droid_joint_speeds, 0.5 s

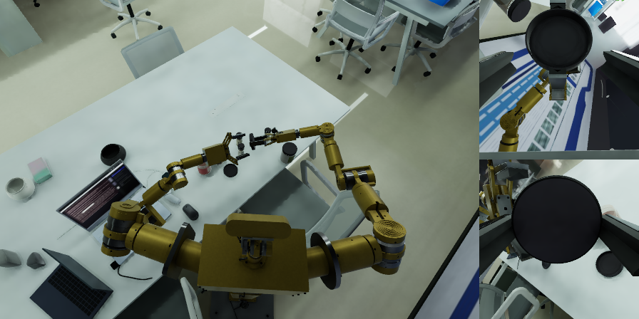R joints -37 76 85 -34 85 88 -47, 544 14 291, -9 96 -27, 72 -12 -68, 83. L joints 58 76 -54 -106 -32 43 -138, 518 30 313, 49 -85 -19, 70 25 67, 89. Camera -179 43 1423, 48 2 -88, 5 -100 1

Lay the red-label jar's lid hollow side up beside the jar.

[0.00, 0.00, 0.00, 0.00, 0.00, 0.00, 0.00, 0.53, -0.03, 0.02, 0.01, 0.07, -0.01, -0.03, 0.02, 0.00]
